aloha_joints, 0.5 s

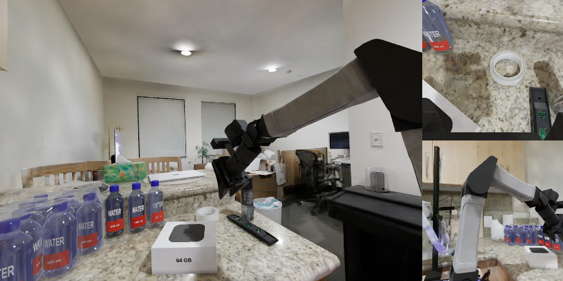R joints -11 99 80 -23 -2 -1, 457 -86 152, 74 -12 -66, -17 -99 -1, 41. Camera 108 322 323, 71 -70 2, -70 -71 -3
[-0.197, 1.720, 1.395, -0.398, -0.030, -0.012, 0.56]

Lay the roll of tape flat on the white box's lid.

[-0.257, 1.988, 1.585, -0.314, -0.003, 0.003, 0.60]
